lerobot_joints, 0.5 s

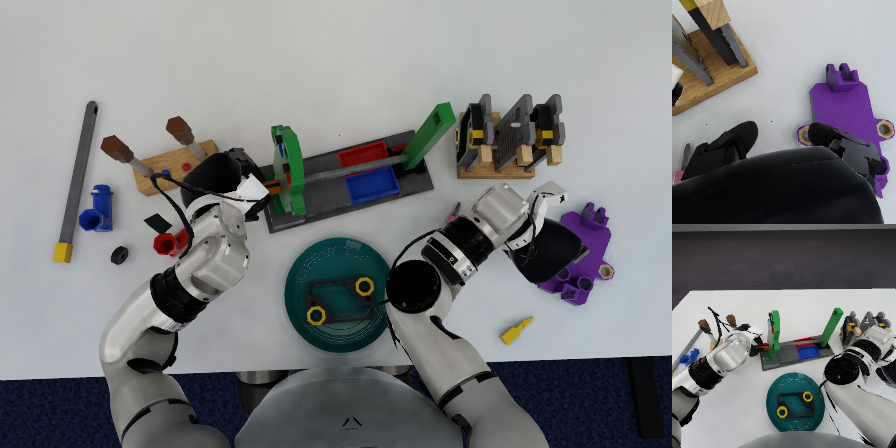R joints -60 14 -75 10 -67 73 -54, 269 -311 56, 43 -34 -83, -55 -84 6, 49, tips -14 52 126, -16 111 124, -48 41 56. L joints -36 37 -39 -16 -8 80 9, 335 119 77, 10 -48 -87, 96 26 -3, 18, tips 7 64 122, 9 90 129, 47 35 55. Camera 155 15 692, 20 -1 -98, -3 -100 1
{"right_j1.pos": -60.3, "right_j2.pos": 13.9, "right_j3.pos": -75.2, "right_j4.pos": 9.7, "right_j5.pos": -67.4, "right_j6.pos": 72.9, "right_j7.pos": -54.4, "right_grip.pos": 52, "right_thumb_x.pos": -14.2, "right_thumb_y.pos": 52.4, "right_thumb_z.pos": 126.2, "right_index_x.pos": -16.1, "right_index_y.pos": 110.6, "right_index_z.pos": 124.0, "right_middle_x.pos": -48.2, "right_middle_y.pos": 40.9, "right_middle_z.pos": 55.8, "left_j1.pos": -35.6, "left_j2.pos": 36.7, "left_j3.pos": -38.8, "left_j4.pos": -16.1, "left_j5.pos": -8.3, "left_j6.pos": 80.2, "left_j7.pos": 8.8, "left_grip.pos": 19, "left_thumb_x.pos": 7.2, "left_thumb_y.pos": 64.0, "left_thumb_z.pos": 122.5, "left_index_x.pos": 8.7, "left_index_y.pos": 89.5, "left_index_z.pos": 129.1, "left_middle_x.pos": 47.0, "left_middle_y.pos": 35.1, "left_middle_z.pos": 55.0}

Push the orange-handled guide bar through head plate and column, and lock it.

{"right_j1.pos": -60.3, "right_j2.pos": 13.9, "right_j3.pos": -75.2, "right_j4.pos": 9.7, "right_j5.pos": -67.4, "right_j6.pos": 72.9, "right_j7.pos": -54.4, "right_grip.pos": 49, "right_thumb_x.pos": -14.2, "right_thumb_y.pos": 52.2, "right_thumb_z.pos": 126.3, "right_index_x.pos": -16.2, "right_index_y.pos": 110.8, "right_index_z.pos": 124.0, "right_middle_x.pos": -48.2, "right_middle_y.pos": 40.9, "right_middle_z.pos": 55.8, "left_j1.pos": -24.4, "left_j2.pos": 37.1, "left_j3.pos": -37.7, "left_j4.pos": -22.5, "left_j5.pos": -2.5, "left_j6.pos": 69.4, "left_j7.pos": 20.6, "left_grip.pos": 0, "left_thumb_x.pos": 7.2, "left_thumb_y.pos": 64.4, "left_thumb_z.pos": 122.3, "left_index_x.pos": 8.9, "left_index_y.pos": 90.2, "left_index_z.pos": 129.3, "left_middle_x.pos": 47.0, "left_middle_y.pos": 35.1, "left_middle_z.pos": 55.0}
